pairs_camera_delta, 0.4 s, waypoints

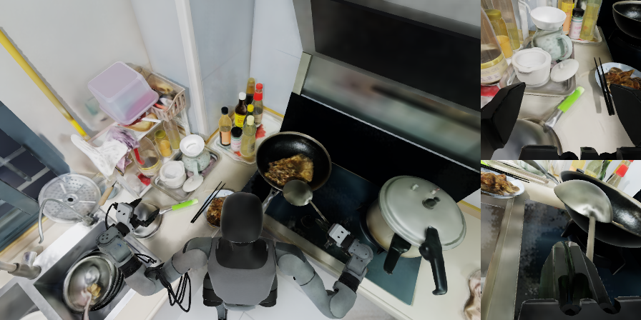R 292 230 877, -65 -45 61, 63 -76 11, 0. L -336 168 859, 48 -53 70, 87 38 -31, 82. Camera 999, 3 -56 -83

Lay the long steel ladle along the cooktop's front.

R: position x=+5 y=-27 z=-2 rotation rx=-6.5 ry=-3.1 rz=+3.3 grip=+37 | L: position x=+0 y=+0 z=+0
